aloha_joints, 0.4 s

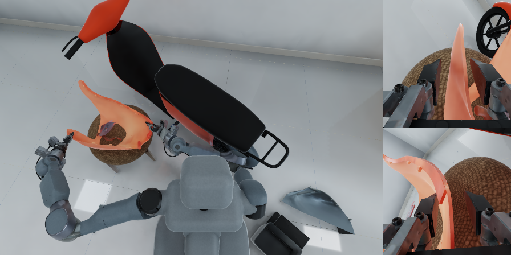R joints -18 90 -42 88 95 7 36, 527 338 467, 65 72 -25, 29 -54 -79, 31. L joints 154 -17 -109 -67 -123 31 13, 429 807 499, 85 13 -52, 46 -66 59, 33. Camera -104 29 1587, 47 2 -88, 0 -100 -2
[2.695, -0.297, -1.908, -1.178, -2.154, 0.547, 0.223, 0.33, -0.309, 1.566, -0.727, 1.535, 1.656, 0.129, 0.628, 0.31]

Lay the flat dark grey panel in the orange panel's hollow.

[2.695, -0.298, -1.909, -1.179, -2.154, 0.546, 0.223, 0.40, -0.311, 1.567, -0.730, 1.539, 1.652, 0.131, 0.617, 0.39]
